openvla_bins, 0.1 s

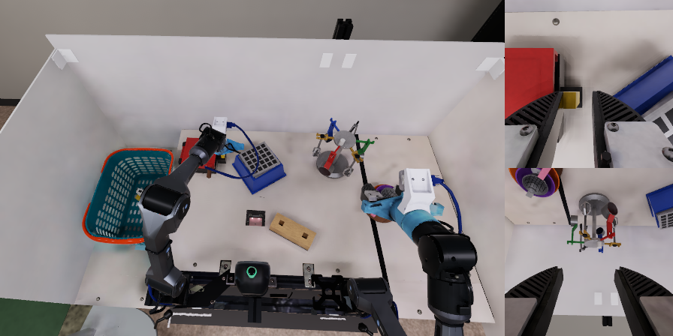R 330 55 654, 5 -35 94, -100 -3 5, 63. L -111 -71 1018, 3 5 100, 100 5 -3, 30. Camera 1077, -1 -50 -86

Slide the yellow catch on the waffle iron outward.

128 128 128 128 128 128 170 128 128 128 128 128 128 79
